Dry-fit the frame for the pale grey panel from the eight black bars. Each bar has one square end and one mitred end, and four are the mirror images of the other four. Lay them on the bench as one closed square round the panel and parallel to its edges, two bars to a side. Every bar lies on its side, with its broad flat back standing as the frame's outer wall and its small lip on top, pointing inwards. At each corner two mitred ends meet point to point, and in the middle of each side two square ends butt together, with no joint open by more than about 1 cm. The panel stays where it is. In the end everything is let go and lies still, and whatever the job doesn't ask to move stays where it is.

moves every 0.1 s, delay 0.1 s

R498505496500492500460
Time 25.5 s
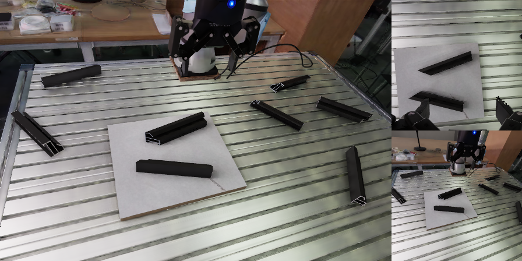C546 R513567346501600508597497523088

R496510492499485500460
R492521483498469500460
R489530477497456500490
R486538471497444500472
R484543467496437499489
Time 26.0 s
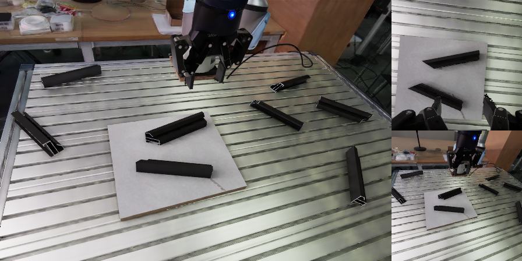C546 R511571342500600507590497544054

R483545465496433499500
R482547463496431498500
R483544465497435498500
R485541468497439498500
R488534474498450498500
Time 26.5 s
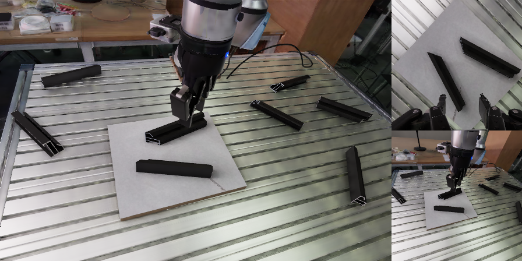C546 R507585332499600502542499591048

R490527480498460498500
R493518487499474499500
R496511492500484499500
R498506495500492499500
R499503497500496500500
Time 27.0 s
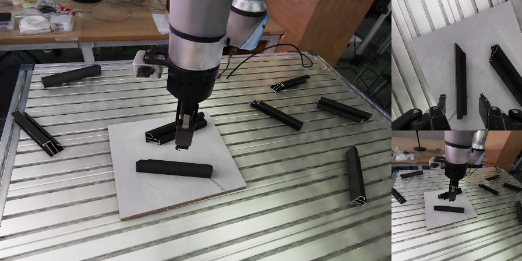C546 R504592326500600500504500600048

R499501498
hold
hold
hold
hold
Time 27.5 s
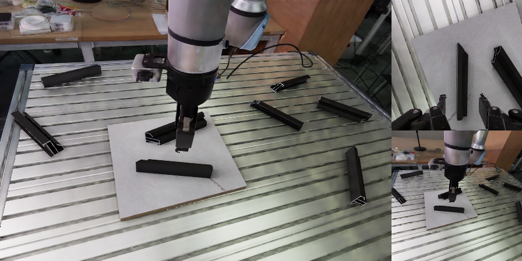C546 R504593326500600500502500600048

hold
R499510500
R498520500
R497538501
R496554502
R496557502
R497557502
R498547502
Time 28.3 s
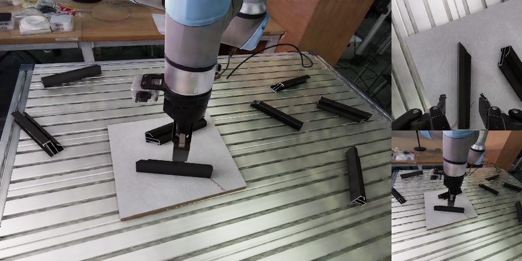C546 R503604325500600500502500600048

R499538502
R500526502
R500516501
R500509501
R500505501
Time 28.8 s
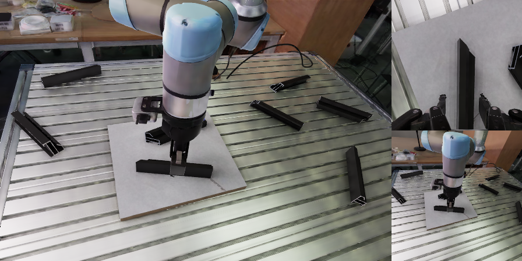C546 R502614326500600500502500600048

R500502501
hold
hold
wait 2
R500500501500500500460
R501500501500500500460
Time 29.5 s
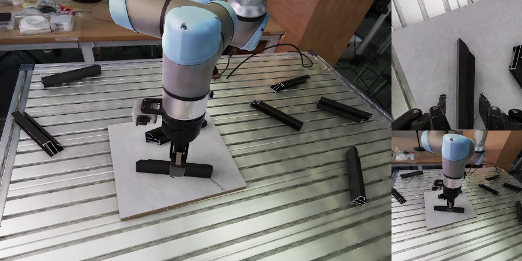C546 R502615326500600500502500600048

R501500501500500500460
hold
R500500499500500500464
R500500499500501500480
R500489499500500500485
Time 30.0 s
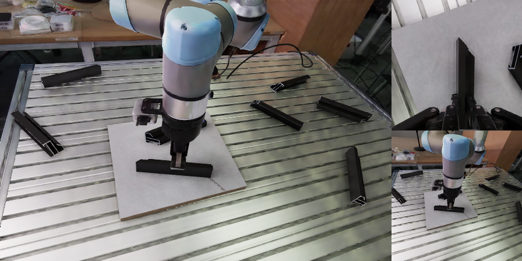C546 R502615326500600500502500600015

R500478499500501500485
R498457491500498500485
R496440484500496500490
R490447461500489500490
R485459441500482500490
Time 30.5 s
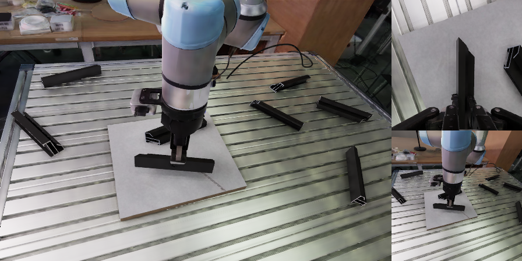C546 R502607324500600501501499600015

R481477425500477500490
R479492414500474500490
R480507418500476500490
R482519426500478499490
R487526446500484499490
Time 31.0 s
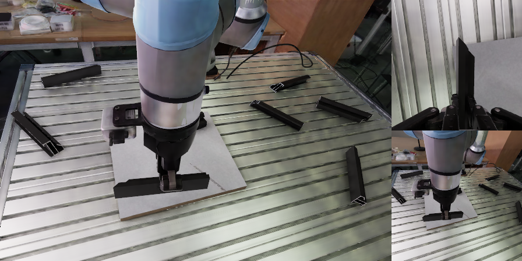C546 R497600303500600500479500598015

R491530463500489499490
R495524479500493500490
R498516488500496500490
R499510494
R500505497
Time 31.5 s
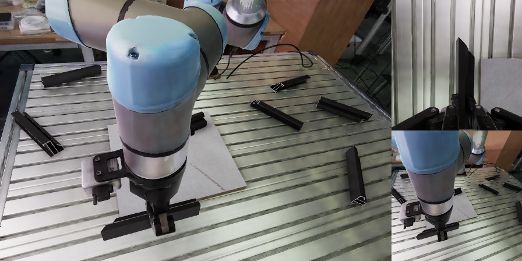C546 R494607292500600500468500595015

R500503498
hold
hold
hold
hold
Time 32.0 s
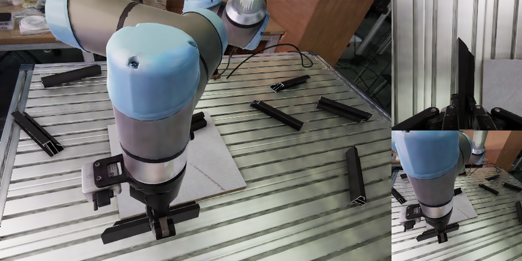C546 R494608291500600500467500594015

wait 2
R500511500
R500522500
R500529501
R500533501
R500528504
R499523506
R499515506
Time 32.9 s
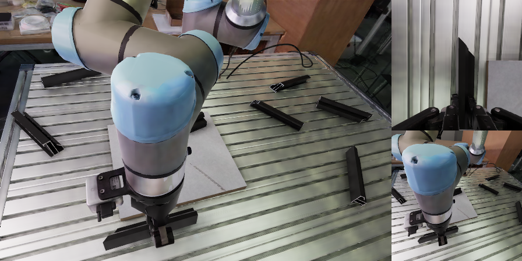C546 R494615291500600500467500594015

R498510505
R498506504
R499503503
R499502502
hold
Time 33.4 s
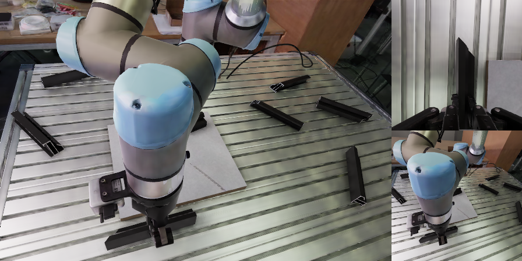C546 R494618292500600500467500594015

hold
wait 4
R500499500500500500533
R500499500500500500533
R500488500500500500533
R500477500500500500533
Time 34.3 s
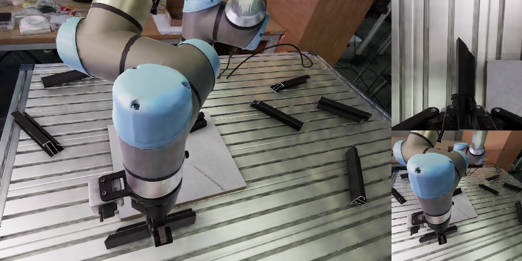C546 R494618293500600501467500594019

R501456509500499500526
R503438517499498500509
R506440541499495500500
R509447563499493500500
R512461582500491500500
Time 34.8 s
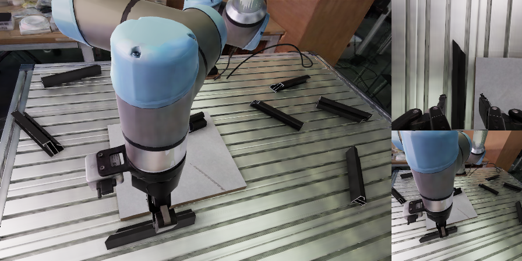C546 R494606297500600500466500594048

R514471594500490500500
R515479600500489500500
R516483603500488500500
R516485604500488500500
R516487604500488500500
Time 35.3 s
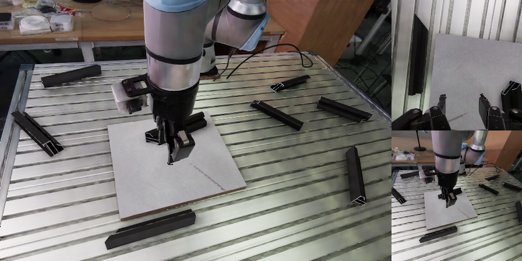C546 R498597325500600500456500590048

R515488596500489500500
R514490588500490500500
R511492570500492500500
R509494555500494500500
R506496536500496500500
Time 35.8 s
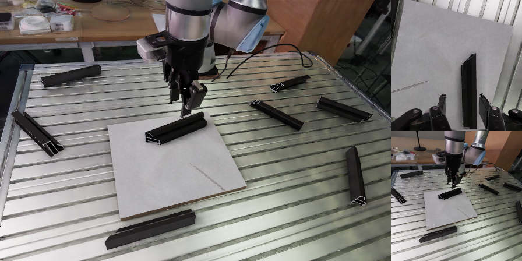C546 R502593352500600500446500584048

R503498522
R502499512
R501500506
R500500503
hold
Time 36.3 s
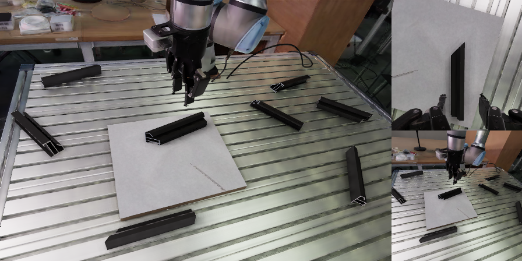C546 R503592359500600500444500583048

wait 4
R500510499
R499520499
R498539498
R498554498
R498558498
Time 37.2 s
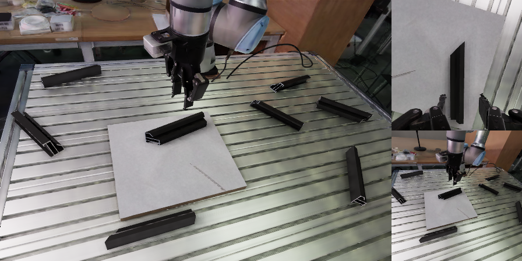C546 R502597359500600500444500583048

R499557499
R499547499
R500538500
R500525500
R500515500
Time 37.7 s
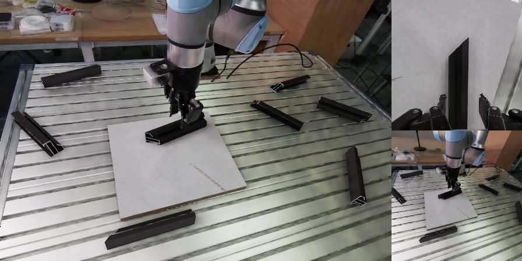C546 R502612359500600500444500583048

R500508500
R500504500
R500502500
hold
hold
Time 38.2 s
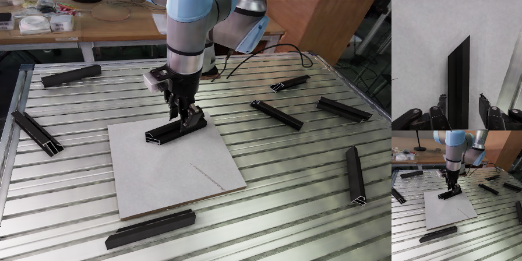C546 R502615359500600500444500583048

hold
hold
R500500500500500500460
R500500500500499500460
R500500500500499500460
hold
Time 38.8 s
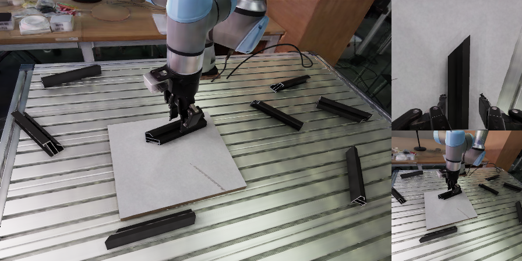C546 R502615359500600500444500583042

R500500500500500500464
R500500500500501500481
R500487500500501500483
R499473500500501500483
R477465510499505500483
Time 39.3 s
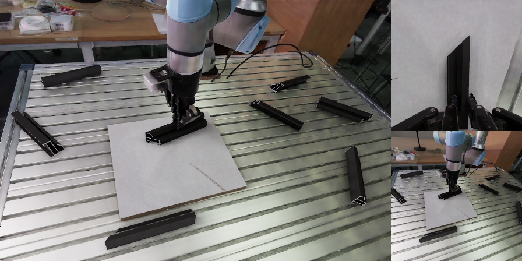C546 R502614359500600501443500582017

R456460519499510500490
R432468530499515500490
R415477538500518500490
R410488541500519500490
R410495541500519500490
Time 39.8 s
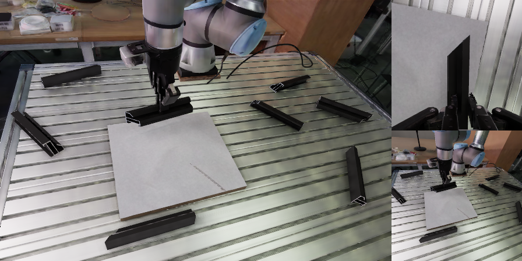C546 R488605365501600500453500588017

R428505534500515500490
R446513526500512501490
R466513516500507501490
R481511510500504500490
R491507505
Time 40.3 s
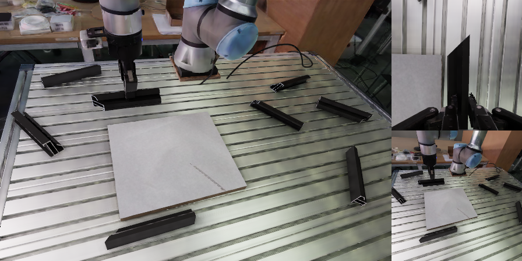C546 R467606374500600500466500594017

R496503502
R498501501
hold
hold
hold
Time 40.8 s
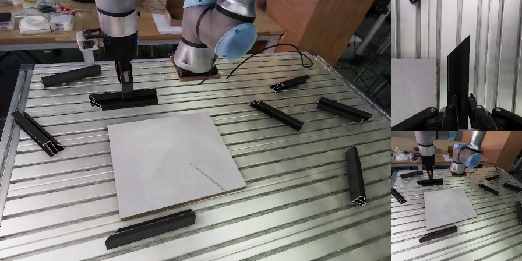C546 R466608375500600500467500595017

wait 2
R500511500
R500523500
R500530500
R501533500
R502528498
R503522496
R503515496
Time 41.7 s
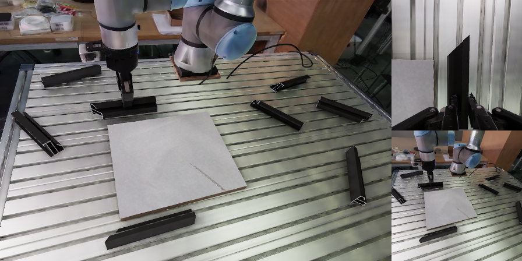C546 R465615375500600500467500595017

R502509496
R502505498
R501502499
hold
hold
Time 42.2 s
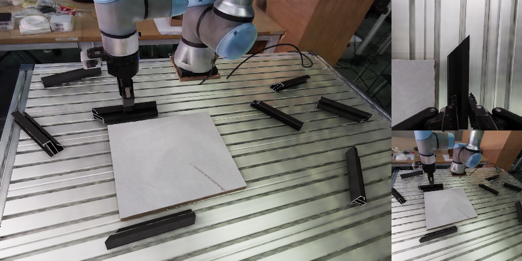C546 R466618374500600500467500595017

hold
R501500500500501500531
R501500500500501500531
R500488500500500500531
R500475500500500500531
R490454507500498500524
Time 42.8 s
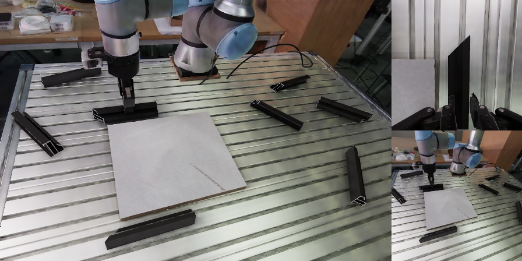C546 R466618374501600500468500595032

R480436514500496501508
R460441531500493501500
R443451546500489501500
R429465558500487500500
R420476565500485500500
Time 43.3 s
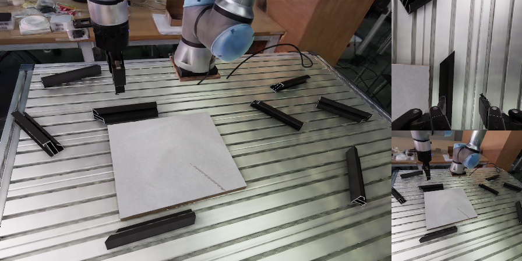C546 R458603380500600500463500593048

R415483569500484500500
R413487571500484500500
R418490567500485500500
R424491563500486500500
R439493551500488500500
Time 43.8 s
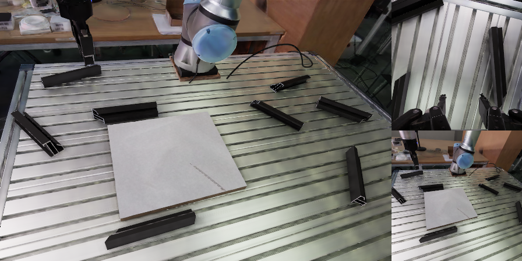C546 R433597399500600500449500586048

R451494541500491500500
R468496528500494500500
R480498517500496500500
R489499510
R494499505
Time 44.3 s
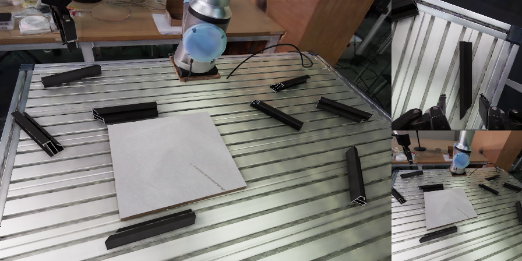C546 R420596410500600500441500581048

R497499503
R498499502
R499499502
hold
hold
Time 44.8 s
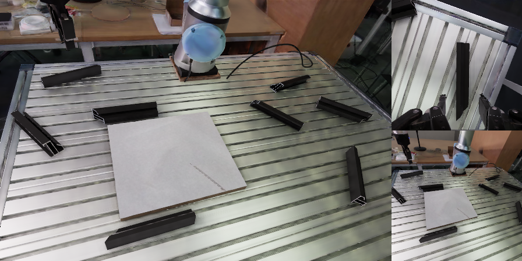C546 R418596411500600500440500580048

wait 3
R498510497
R496520496
R492539493
R489554490
R491558491
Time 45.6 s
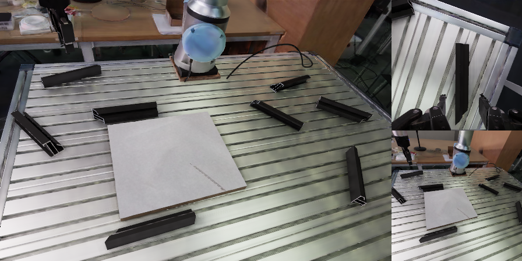C546 R417600410500600500441500580048

R493558493
R497548496
R499540497
R500527498
R501517499
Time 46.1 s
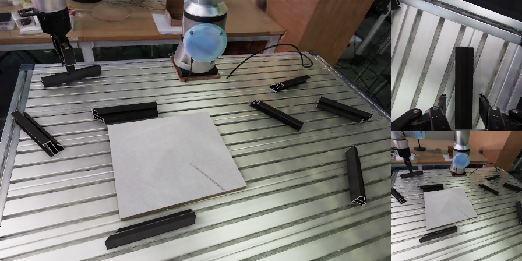C546 R415615408500600500441500580048

R501510499
R501505499
R501503499
R501502499
hold
